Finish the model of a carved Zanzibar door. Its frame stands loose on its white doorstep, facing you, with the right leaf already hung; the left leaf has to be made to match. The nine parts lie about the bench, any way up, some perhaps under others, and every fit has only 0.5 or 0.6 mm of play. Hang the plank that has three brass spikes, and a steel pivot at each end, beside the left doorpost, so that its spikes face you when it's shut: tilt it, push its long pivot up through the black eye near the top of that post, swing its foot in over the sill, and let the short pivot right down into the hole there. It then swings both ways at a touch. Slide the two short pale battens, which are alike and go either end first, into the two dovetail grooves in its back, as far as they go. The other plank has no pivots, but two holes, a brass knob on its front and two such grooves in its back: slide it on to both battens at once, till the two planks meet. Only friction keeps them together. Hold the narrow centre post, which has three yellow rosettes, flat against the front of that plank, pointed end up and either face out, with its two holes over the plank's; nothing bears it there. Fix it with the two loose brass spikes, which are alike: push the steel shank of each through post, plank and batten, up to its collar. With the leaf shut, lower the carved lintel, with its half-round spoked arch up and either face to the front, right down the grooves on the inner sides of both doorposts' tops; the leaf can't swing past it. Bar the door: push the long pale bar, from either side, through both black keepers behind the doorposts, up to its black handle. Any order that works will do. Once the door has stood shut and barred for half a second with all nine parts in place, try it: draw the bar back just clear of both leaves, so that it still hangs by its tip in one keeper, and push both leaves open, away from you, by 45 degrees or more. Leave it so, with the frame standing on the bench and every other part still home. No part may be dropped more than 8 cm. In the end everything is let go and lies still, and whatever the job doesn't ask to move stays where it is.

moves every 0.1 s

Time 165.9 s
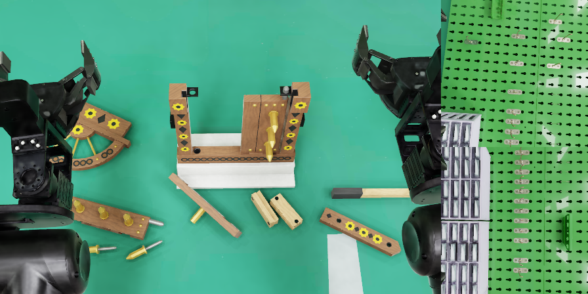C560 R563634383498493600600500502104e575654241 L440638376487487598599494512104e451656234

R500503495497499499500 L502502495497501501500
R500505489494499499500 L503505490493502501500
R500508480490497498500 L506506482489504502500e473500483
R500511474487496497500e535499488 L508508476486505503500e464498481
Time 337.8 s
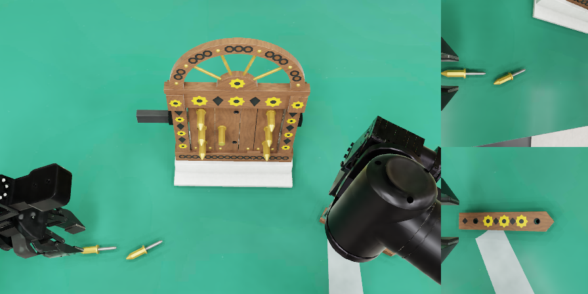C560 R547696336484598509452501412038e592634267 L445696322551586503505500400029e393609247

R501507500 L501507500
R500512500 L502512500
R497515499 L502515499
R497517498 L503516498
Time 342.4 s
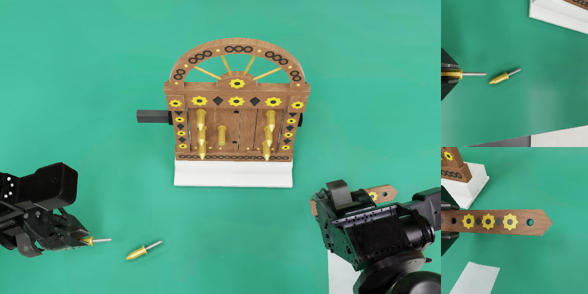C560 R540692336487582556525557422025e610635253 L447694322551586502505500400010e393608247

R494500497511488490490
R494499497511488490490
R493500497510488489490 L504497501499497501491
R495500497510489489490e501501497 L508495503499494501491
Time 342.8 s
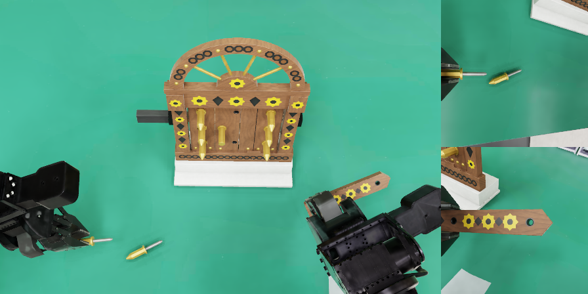C560 R538690335488573567546564439025e612634253 L448694322550587503508499400010e393608247

R494500497511489488490e500502497 L515490505498490501491
R496503495510490488490 L519488506497487501491
R495504495509491487490 L524485507497485501491
R496501498510491487490 L525484508497484501491
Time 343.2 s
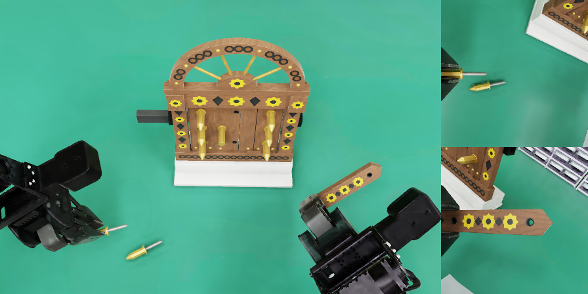C560 R537690335490563577565563457025e612634253 L455690325547588509530494405010e394609250

R493501498510491487490 L526483508497484501491
R493501497510491486490 L526483508497483501491
R492501497509492486490 L526482509498483500491
R493501497509493486490 L526482509498484499491
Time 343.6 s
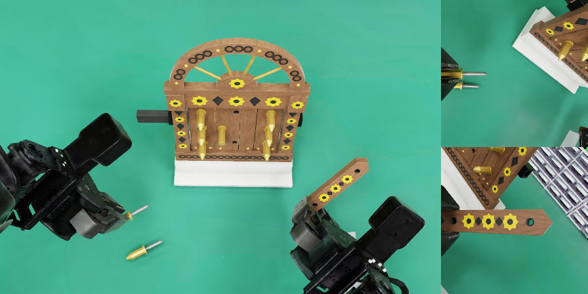C560 R535689334493552585580554474025e610635254 L464684328542589517553490416010e399612255

R491500499510493485490 L525484508498483499491
R490501500510493485490 L525484508498483499491
R483500505509494485490 L524484508497483498491
R478500509509495484490 L524484509497482498491
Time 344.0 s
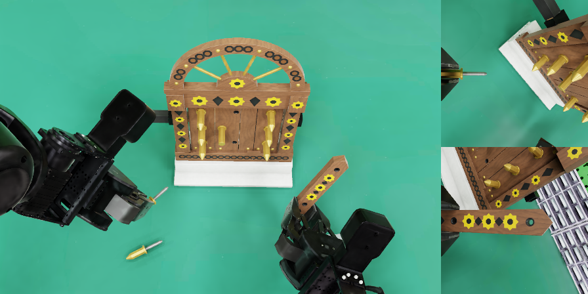C560 R530688335495540592592537489025e605636257 L474678330537590524573488433010e408620260

R470497514510495485490e471509511 L524485509498482497491
R467499517509496485490e468509510 L525486508498482496491e525517507
R478500511505498491490 L514493505498489497491e506500505
R477499511505498491490 L511495506498489499491
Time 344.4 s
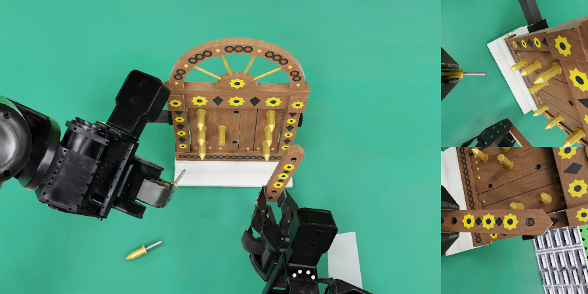C560 R520688340497530595598521497025e594638261 L481673333535589530585484450010e416626263

R474499516508498487490 L516490506498485499491
R476498512506498491490 L516494503498490498491e502498504
R479499513504499491490 L515495503499490499491e500498503
R478499517506499489490 L517490505499485499491
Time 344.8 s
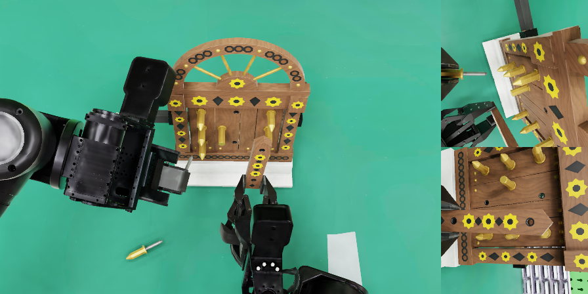C560 R512687346499521598600506499025e584639264 L487668336530589535593481468010e418627264

R482497512504498493490e480504500 L517493501499491498491
R490499511502499496490e488504498 L516495501499492498491
R495502513501501498490 L515492503499489498491
R493501512501500498490 L518492501500491497491
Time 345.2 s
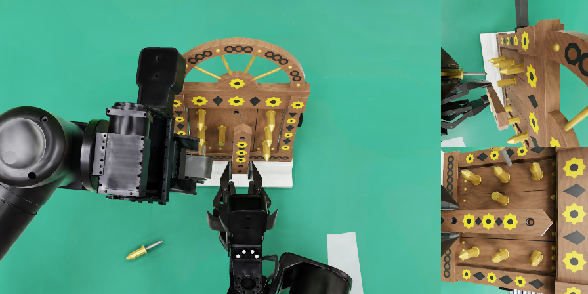C560 R508686351500517598600500500025e578640265 L493665338527588538596478483010e422629264

R494501509 L514494501500492498491
R498500509 L511494502500493498491e501498503
R499500508 L511495502500494498491e498494504
R498500507 L507496502500495500491
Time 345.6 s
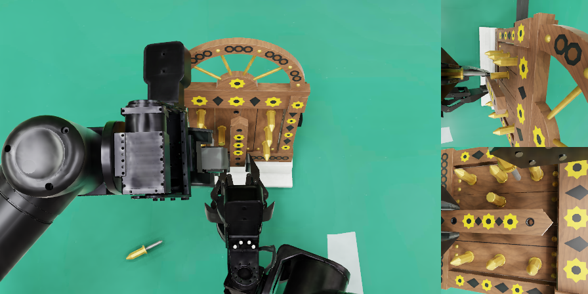C560 R507687355500517599600499501025e576639265 L497663339525588541597476494010e423630265

R498500506 L507497500500497500491
R498499506 L508497500500497499491
R498500506 L508497501500496499491e499495504
R498500505 L507498501500496499491e497493504
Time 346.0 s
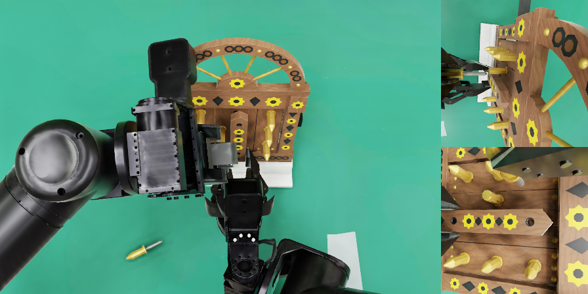C560 R507687357500517599600499501025e575639266 L500661339524587542597474500010e424629266

R497500503 L503498500
R497500501e499503497 L502500499
R497500500e500503496
R499502498
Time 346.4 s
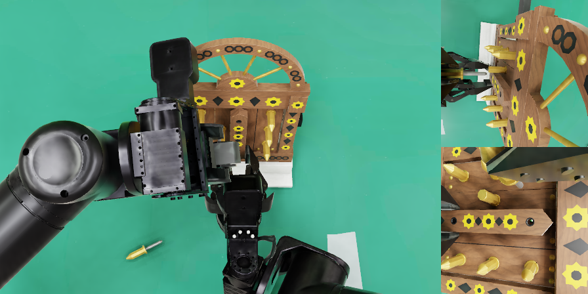C560 R507686358500517599600499500025e574640265 L500661339523587543597474501010e423628266

R498502498
R499502499
hold
hold
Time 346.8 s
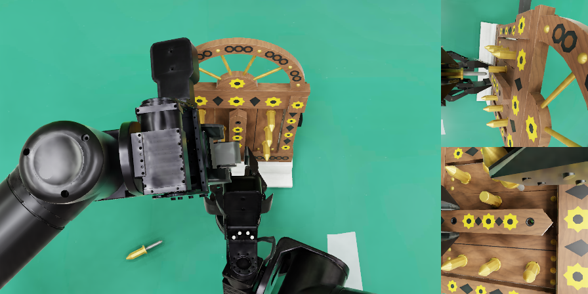C560 R507686358499517599600499501025e574640265 L500661339523587543597474500010e423628266

hold
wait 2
L503499501
R499499500 L506499502
R499499501 L510498503
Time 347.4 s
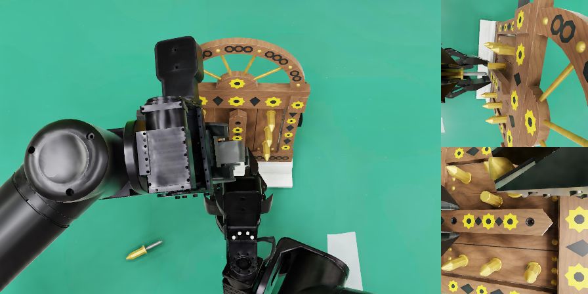C560 R507687358499517598600499501025e574640265 L502661340523587543597474500010e424628267

R498499501 L512498504e503491510
L508499502e498489508
R499499502 L504499504
R500499502499500500490 L504500505
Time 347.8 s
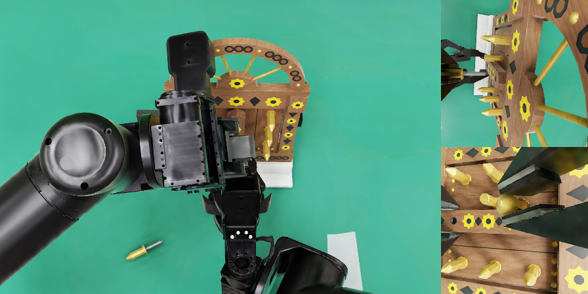C560 R506687358499518598600499501025e574640265 L505660341523587543597474501010e425625270

R500499502 L506499505
R500497503 L503500505e499491507
R501498503 L501500506e497488507
R501499503 L498500506
